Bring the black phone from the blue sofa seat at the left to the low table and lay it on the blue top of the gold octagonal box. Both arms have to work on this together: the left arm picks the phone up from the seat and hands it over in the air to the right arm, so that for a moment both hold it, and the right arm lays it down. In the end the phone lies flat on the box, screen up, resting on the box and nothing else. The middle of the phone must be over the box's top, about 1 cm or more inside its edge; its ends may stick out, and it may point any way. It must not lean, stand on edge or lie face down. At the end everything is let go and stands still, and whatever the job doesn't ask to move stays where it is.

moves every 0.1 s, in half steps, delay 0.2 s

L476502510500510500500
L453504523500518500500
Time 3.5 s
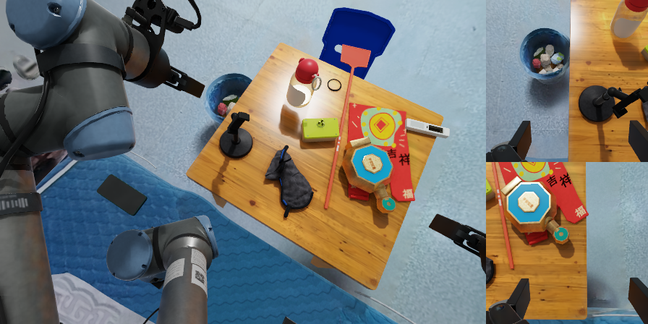C569 R602622260523590537586499449087 L472617340526588540586497450088

L419516531500530500500
L408526531498534501500
L387546521499542503500
L379558512499546503500
L376574498501550502500
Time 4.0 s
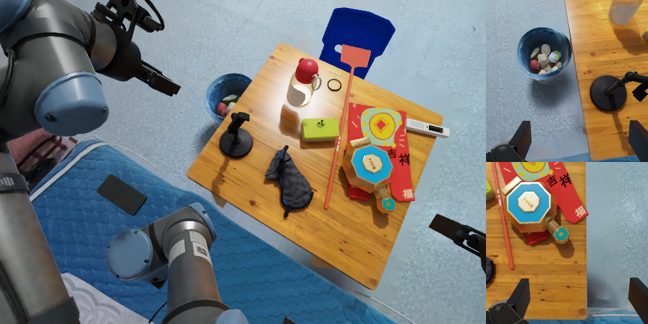C569 R602622260523590537586499449087 L455622345533588532573497432088

L382582490500550500500
L388590480501550502500
L391596474499550503500
L398600466499550503500
L401602462498550501500
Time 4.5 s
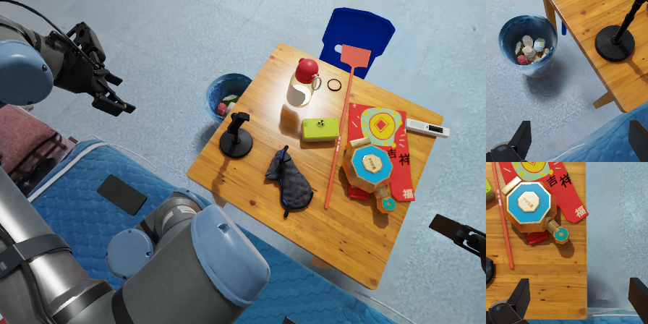C569 R602622260523590537586499449087 L428640343542589518541499409088

L405604458500550500500
L408606454501550502500
L413608451501550502500
L416610449501550502500
L419612446501550502500
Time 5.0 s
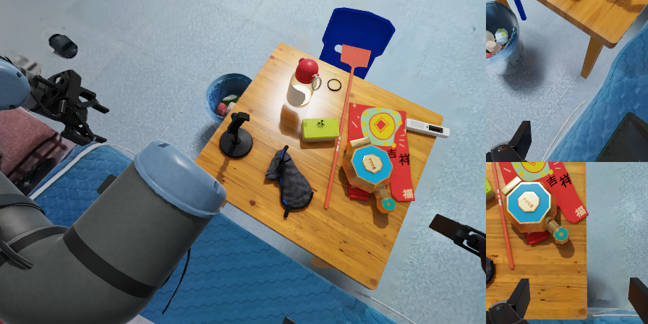C569 R602622260523590537586499449087 L407664333544590501503499400088

L424612443501548502500
L433610443501546502500
L441606445500544500500
L454596447500540500500
L462588450500536500500
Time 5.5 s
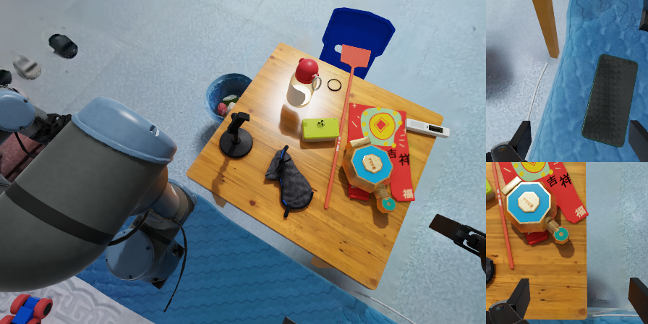C569 R602622260523590537586499449087 L390688321540590485466500406088

L479576457503526501500
L491568462502516499500
L499540478
L499518489
hold
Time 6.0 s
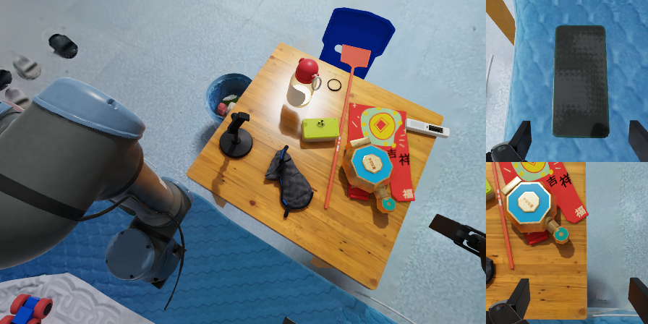C569 R602622260523590537586499449087 L386705311537591478449500414088

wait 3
L505520497
L511540492501502502500
L520560487
L522564486
L522558486
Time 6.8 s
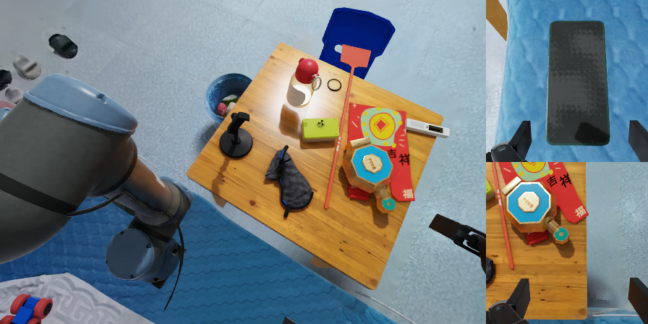C569 R602622260523590537586499449087 L387711310536591479448500415088

L520550487
L515534490
L512526493
L507514496499502498460
L504508498499502498460
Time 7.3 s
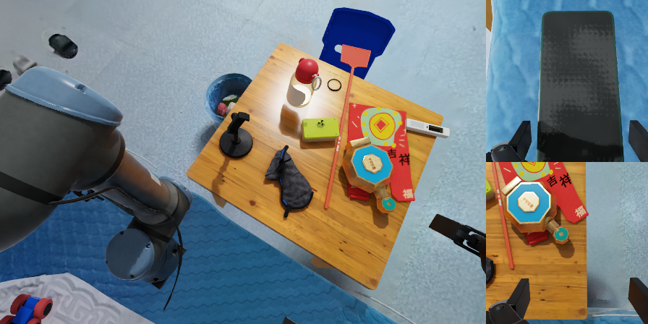C569 R602622260523590537586499449087 L391721308536591479448500415088

L502502499500502500460
L500500500500500500460
L500500500500500500460
L500500500500500500460
hold
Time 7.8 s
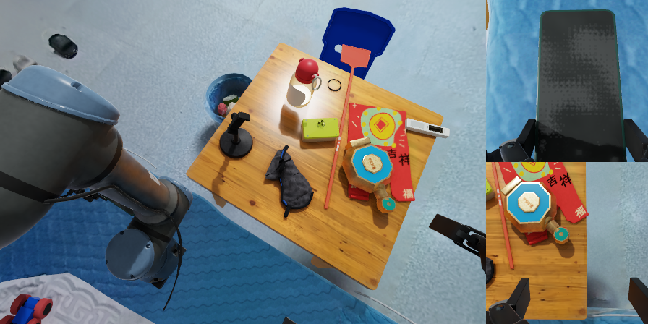C569 R602622260523590537586499449087 L391722307536591478447500415079

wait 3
L501480502
L503460501
L505426504
L506410506
L514382513500498500490
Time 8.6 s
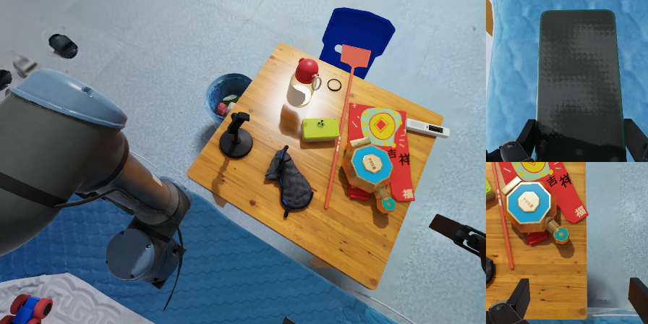C569 R602622260523590537586499449087 L392716307536591478447500415079

L522370516
L535358524500496500490
L544360527
R487498509500490500500 L558364533501496502490
R473498517500482500500 L566368535501496502490
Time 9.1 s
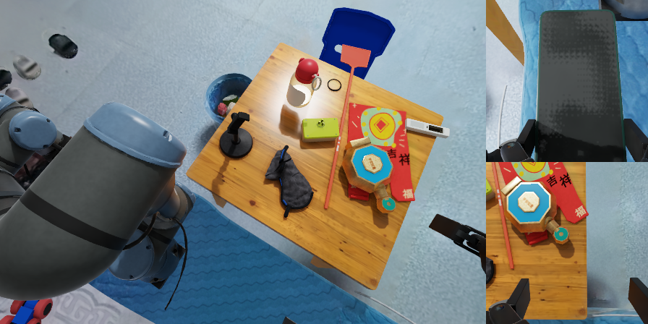C569 R602622260523590537586499449087 L398687311537590478449500414079

R453494532500468500500 L581376538
R443492537500460500500 L589380539500496500490
R430490546500450500500 L601392537
R422492550500446500500 L606398534500496500490
R418490555500442500500 L618410530
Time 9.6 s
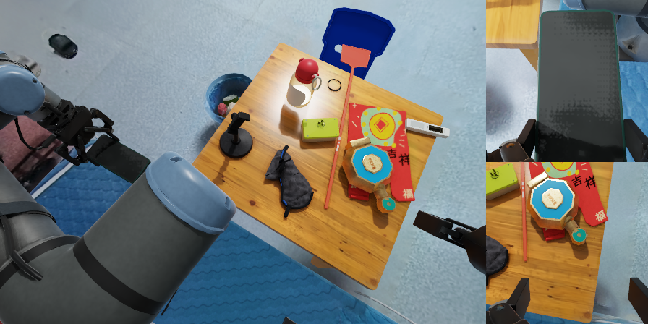C569 R592621266513590541596499471087 L416659320537591480451500413079

R418490555500442500500 L623414528500496500490
R415490554500442500500 L632426523
R417492553500442500500 L635432516500494500490
R417490553500442500500 L641444509
R417490553500442500500 L644450503
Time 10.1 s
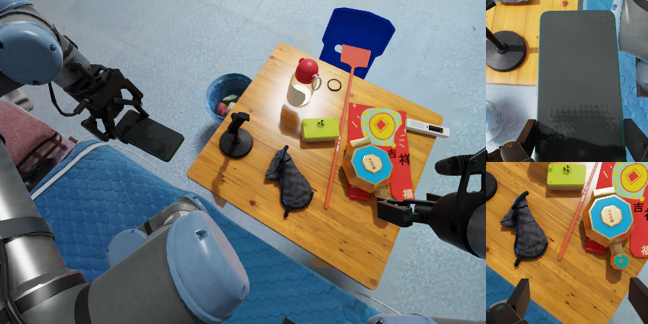C569 R573619278494591542599499516087 L444641325537591480453500412079

R417490553500442500500 L647460495500498500490
R416492551500442500500 L647466488501496502490
R419490552500442500500 L647476479
R416492551498444501500 L646482472500496500490
R422492550498446501500 L634488467
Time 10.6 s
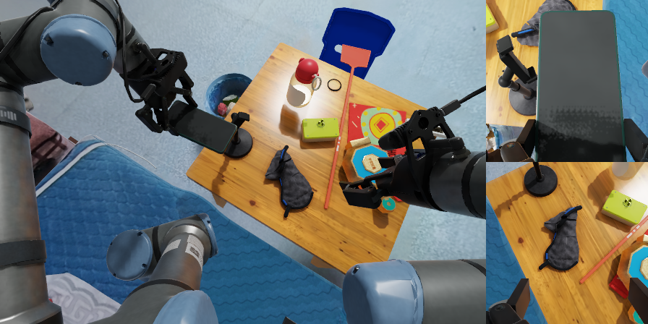C569 R555617289476591535581499558087 L477633324537591481456500410079

R423492547500448500500 L622494465500496500490
R434492542500454500500 L603500464
R440494536500458500500 L592502465
R452496530500466500500 L573502471
R459496524500470500500 L562504476
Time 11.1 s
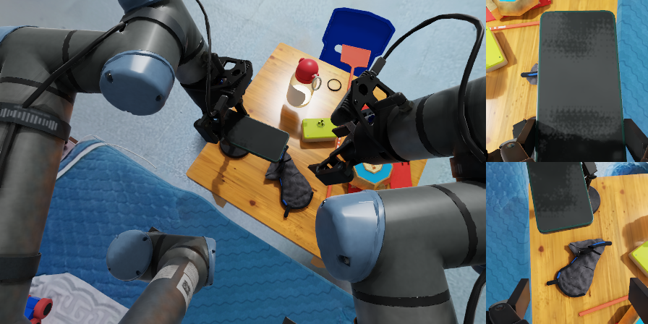C569 R539616300465591522553500585087 L504631316537591482458500409079

R476496515500484500500 L534504487
R489498506500494500500 L517502493
hold
hold
hold
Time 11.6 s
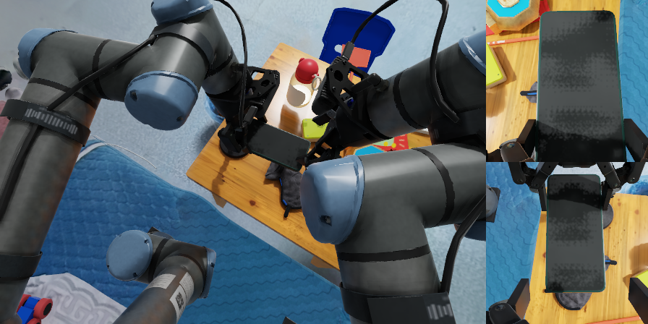C569 R534615303462591518542500591087 L512632313537591482458500409079

hold
R491518505
R481536510
R471558513
R469564514
R474560511
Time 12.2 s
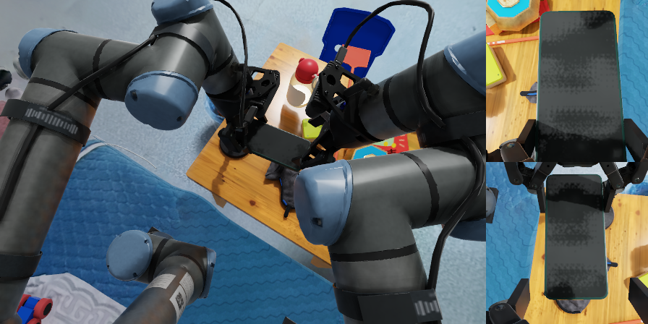C569 R531620304462591518542499591087 L512632313538591482458500409079

R479550511
R486536507
R488528507
R495516503498500501460
R496510502498500501460
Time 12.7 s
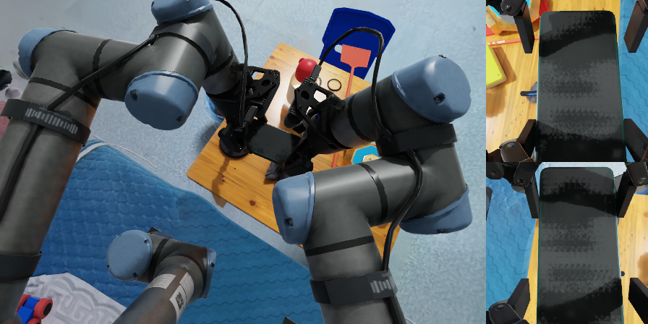C569 R526631306462591518542499591087 L512632313538591482458500409079

R500504500498500501460
R499502498500500500460
R499502498500500500460
R499502498500500500460
hold
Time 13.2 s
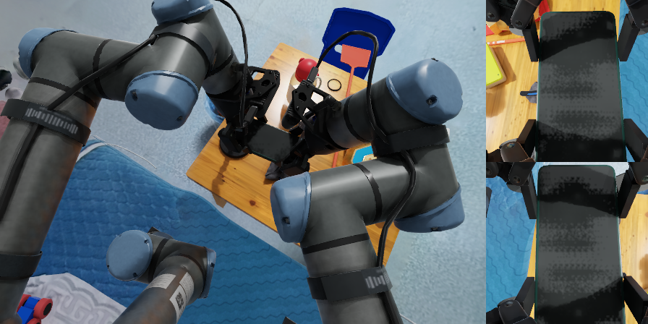C569 R526632306462591518542500591079 L512632313537591482458500409079

hold
L498500501500498500514
L498498501500498500508
L496494502500498500508
L495490503500500500507
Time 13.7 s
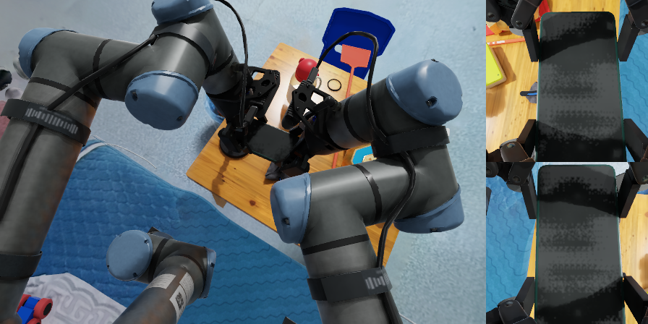C569 R526632306462591518542500591079 L512631313538591482458500409080

R519500497 L488476504
R537502496 L483464507
R569512493500520500490 L475446509
R587520493500538500490 L470436511
R612540488500558500490 L466426513
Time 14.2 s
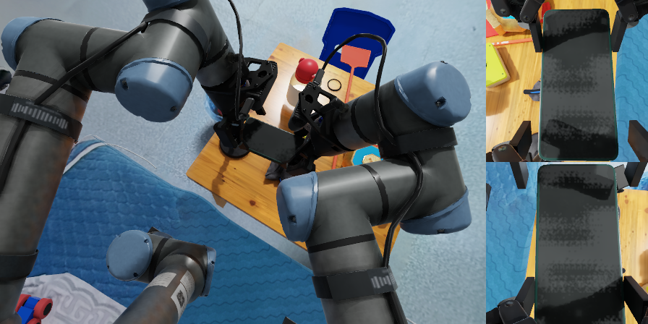C569 R531633306462591518544500590079 L509625314538591483458500409087

R621552490500564500490 L466426513
R627572487500570500490 L470436511
R625578488502572499490 L473446510
R618588487502572499490 L483466507
R613590487502570499490 L488478504
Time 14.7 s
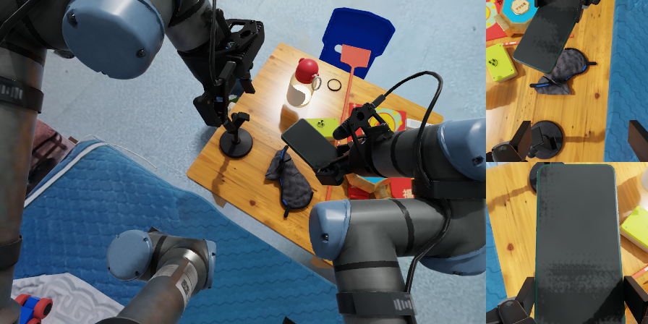C569 R558646303476591534582500557079 L503609317538591483458500409087

R601588490500564500490 L494492501
R592584490500560500490 L496498500
R576574494500550500490
R566566492500544500490
R538538496500526500490
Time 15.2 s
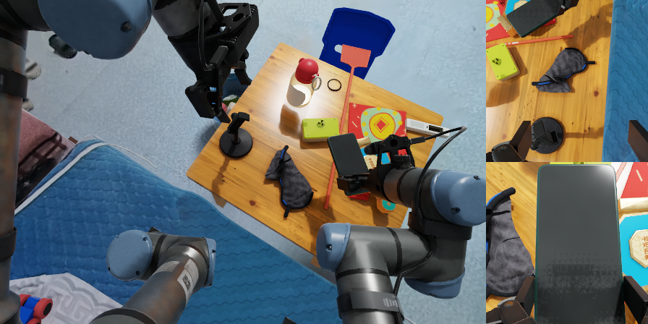C569 R580665301496591542599499511079 L501606318538591483458500409087

R517516498500512500490
hold
hold
hold
hold
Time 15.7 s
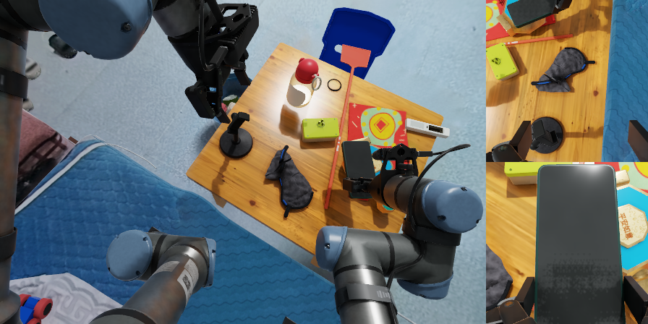C569 R585670300500591542600499500079 L501607318538591482458500409087

hold
R522504511
R541510521
R563520534
R570526538497500499490
R567532537
R560536532
R542540523
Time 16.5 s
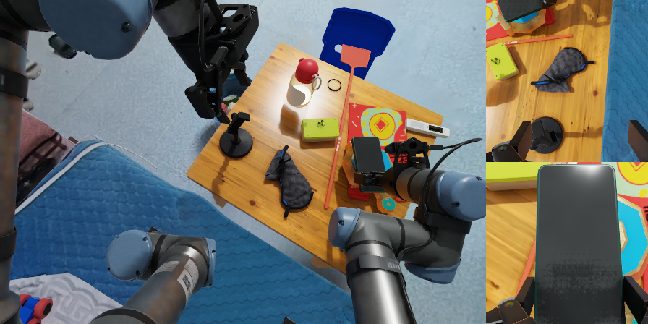C569 R597674307501591541600499500079 L501607318538591482458500409087

R532544517
R514540509
R508538502
R502528499
R502522499
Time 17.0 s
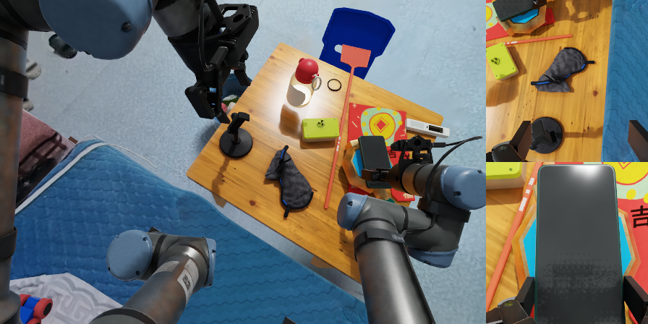C569 R604683310501591541600499500079 L501607318538591482458500409087

R500512500
R499506498
hold
hold
hold
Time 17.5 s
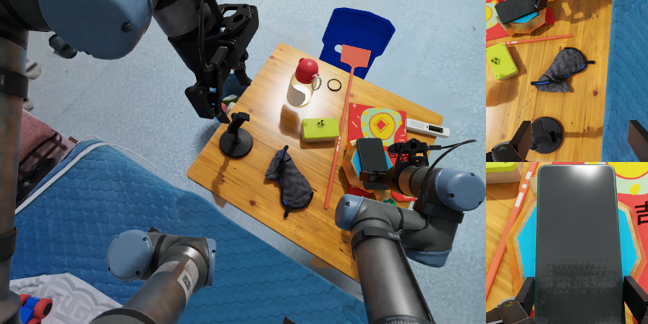C569 R604686310501591541600499500079 L501607318538591482458500409087

R499500498500500500514
R499500498500500500508
R499496498500500500508
R500492496500500500505
R499478489
R501464484
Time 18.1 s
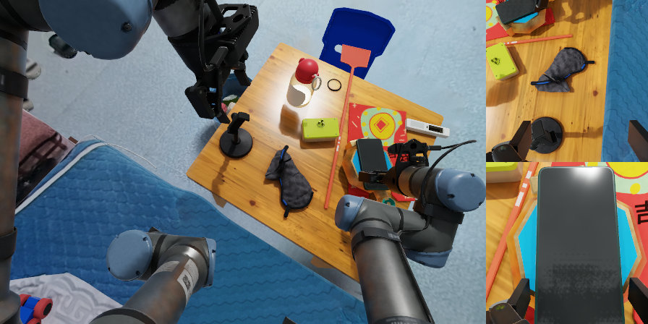C569 R604685310501591541600499500087 L501607318538591482458500409087

R501446477
R501434472
R500430470
R500432470
R499444478
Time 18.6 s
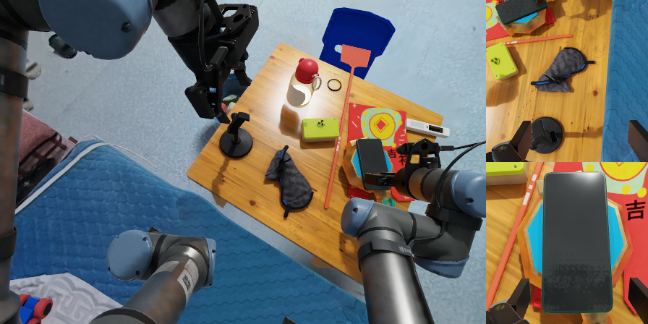C569 R603674304501591541600499500087 L501607318538591482458500409087

R500454482
R500476491
R503488496
hold
hold
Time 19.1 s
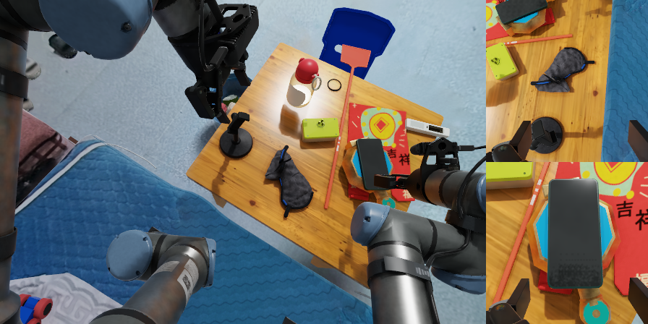C569 R603666301501591541600499500087 L501607318538591482458500409087

hold
hold
hold
hold
hold
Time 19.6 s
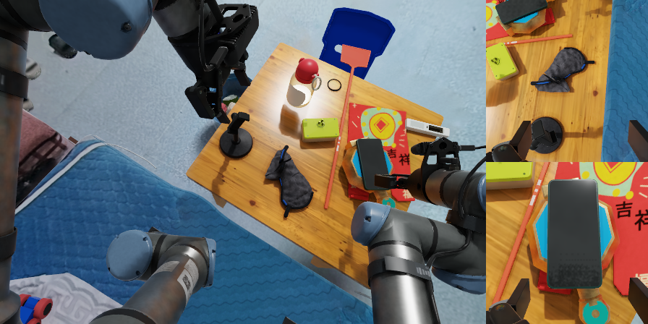C569 R604665301501591541600499500087 L501607318538591482458500409087

hold
hold
hold
hold
hold
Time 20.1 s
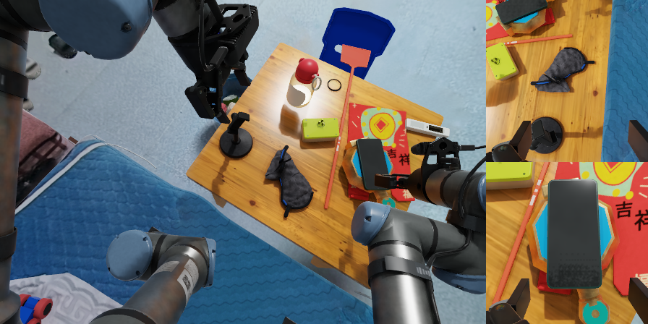C569 R604665301501591541600499500087 L501607318538591482458500409087

hold
hold
hold
hold
hold
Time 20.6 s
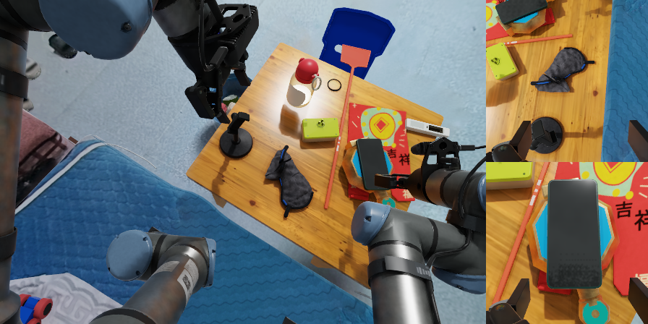C569 R604665301501591541600499500087 L501607318538591482458500409087

done
